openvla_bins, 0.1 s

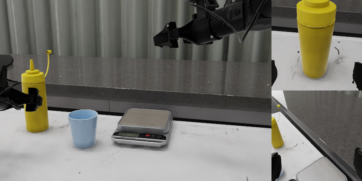R 91 -125 708, -64 9 77, 75 -16 64, 98. L -296 24 743, 13 11 99, 99 4 -13, 99. Camera 336, 0 -96 -27

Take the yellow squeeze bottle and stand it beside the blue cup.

128 128 128 128 128 128 255 128 128 128 128 128 128 254
